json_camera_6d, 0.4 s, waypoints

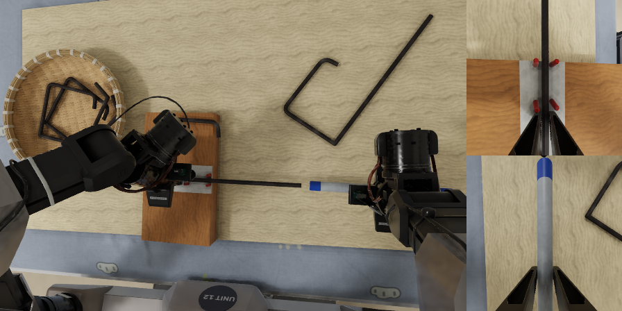R 263 61 620, 22 0 98, 4 -100 -1, 18. L -111 46 701, 22 18 96, -7 98 -17, 8. Camera 736, -22 1 -98
{"right": {"position": [0.263, 0.061, 0.620], "rotation": [-0.976, -0.037, 0.216, 0.036, -0.999, -0.006], "gripper": 0.018}, "left": {"position": [-0.111, 0.046, 0.701], "rotation": [0.973, 0.034, -0.228, -0.074, 0.983, -0.170], "gripper": 0.008}}

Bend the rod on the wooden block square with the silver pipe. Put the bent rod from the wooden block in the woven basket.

{"right": {"position": [0.250, 0.061, 0.623], "rotation": [-0.975, -0.035, 0.221, 0.034, -0.999, -0.009], "gripper": 0.000}, "left": {"position": [-0.111, 0.046, 0.701], "rotation": [0.974, 0.032, -0.224, -0.072, 0.982, -0.174], "gripper": 0.000}}
